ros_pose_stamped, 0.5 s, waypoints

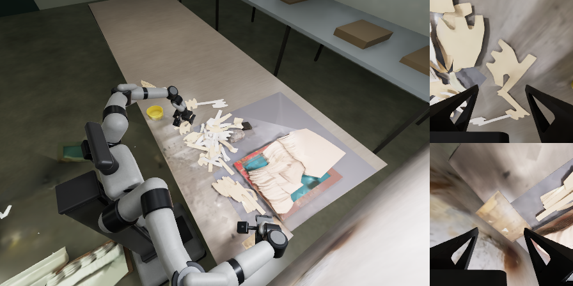R 381 -411 136, -1 1 -100, 63 77 0, 89. L 425 415 65, 7 7 -100, -60 80 2, 89. Camera 108 -475 1046, 32 52 -80, 86 -52 1
right_pose: {position: {x: 0.3808, y: -0.4112, z: 0.1357}, orientation: {x: -0.336, y: -0.942, z: -0.001, w: 0.005}}
right_gripper: {position: 0.0892}
left_pose: {position: {x: 0.4249, y: 0.4154, z: 0.0651}, orientation: {x: -0.315, y: 0.948, z: 0.023, w: 0.043}}
left_gripper: {position: 0.0895}

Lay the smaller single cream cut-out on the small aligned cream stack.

right_pose: {position: {x: 0.3815, y: -0.4115, z: 0.1379}, orientation: {x: -0.336, y: -0.942, z: 0.000, w: 0.005}}
left_pose: {position: {x: 0.4463, y: 0.4488, z: 0.0560}, orientation: {x: -0.242, y: 0.969, z: 0.018, w: 0.046}}
